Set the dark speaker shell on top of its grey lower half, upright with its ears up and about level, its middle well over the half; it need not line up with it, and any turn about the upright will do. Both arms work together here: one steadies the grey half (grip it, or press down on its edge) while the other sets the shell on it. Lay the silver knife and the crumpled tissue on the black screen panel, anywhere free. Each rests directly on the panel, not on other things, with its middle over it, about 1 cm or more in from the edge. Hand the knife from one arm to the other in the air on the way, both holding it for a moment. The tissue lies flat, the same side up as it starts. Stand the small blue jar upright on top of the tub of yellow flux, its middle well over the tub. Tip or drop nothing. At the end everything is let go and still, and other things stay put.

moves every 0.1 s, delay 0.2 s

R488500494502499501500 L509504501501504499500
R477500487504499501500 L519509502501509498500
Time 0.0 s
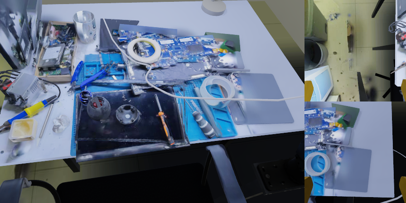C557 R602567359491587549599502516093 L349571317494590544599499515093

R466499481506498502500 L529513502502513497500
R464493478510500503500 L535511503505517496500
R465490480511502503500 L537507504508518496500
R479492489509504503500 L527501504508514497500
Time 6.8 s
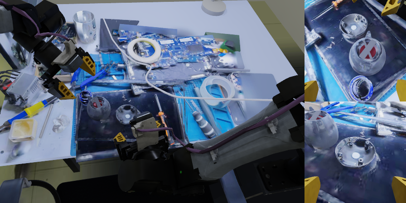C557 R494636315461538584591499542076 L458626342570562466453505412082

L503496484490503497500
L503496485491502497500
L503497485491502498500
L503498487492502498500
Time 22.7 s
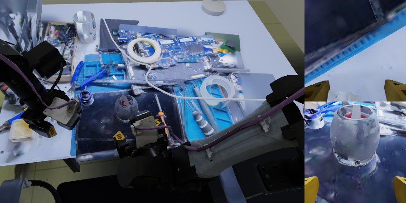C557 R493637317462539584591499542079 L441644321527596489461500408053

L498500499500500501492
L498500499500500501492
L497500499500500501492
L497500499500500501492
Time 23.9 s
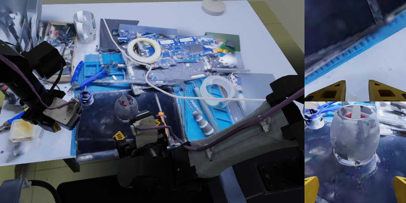C557 R493637317462539584591499542079 L442644321528595488461500408019

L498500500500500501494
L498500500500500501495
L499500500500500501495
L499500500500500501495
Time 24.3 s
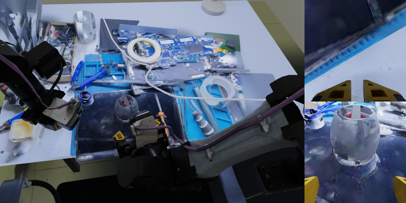C557 R493637317462539584591499542079 L441644321527595488461500408007

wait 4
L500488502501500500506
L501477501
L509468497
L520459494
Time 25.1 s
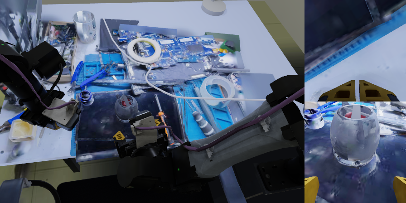C557 R493637317462539584591499542079 L440644320526596487461498408000

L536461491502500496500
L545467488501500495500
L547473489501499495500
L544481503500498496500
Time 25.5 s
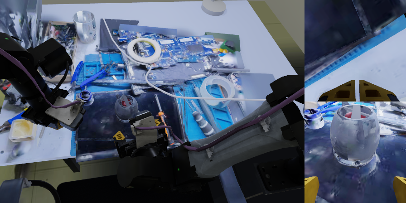C557 R493637317462539584591499542079 L445639318522597487459497409000

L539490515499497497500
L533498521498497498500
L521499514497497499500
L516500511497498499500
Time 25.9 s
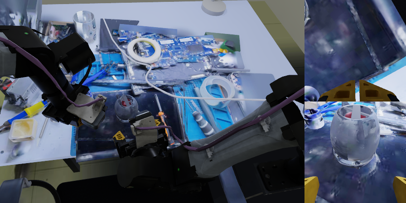C557 R493637317462539584591499542079 L461634320525596490459501409000

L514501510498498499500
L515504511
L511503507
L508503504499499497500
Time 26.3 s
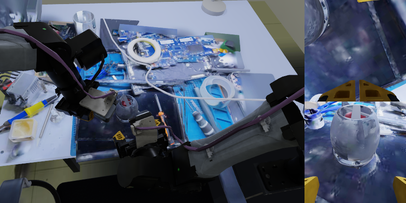C557 R493637317462539584591499542079 L464635324524596489460500408000

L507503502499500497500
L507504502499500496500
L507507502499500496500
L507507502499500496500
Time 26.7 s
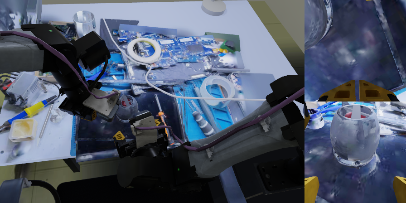C557 R493637317462539584591499542079 L465637324523597489460499408000

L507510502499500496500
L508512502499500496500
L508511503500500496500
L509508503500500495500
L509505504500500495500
